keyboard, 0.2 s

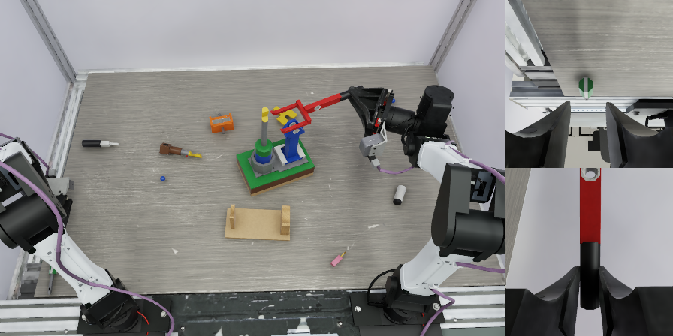R 225 720 620, -92 5 39, -7 -100 -3, 18. L -484 915 333, 3 94 -34, 100 -1 4, 34. Camera 959, -1 86 51, 100 1 0

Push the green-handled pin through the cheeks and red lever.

R> x14 L> d1 f3 s2 x1
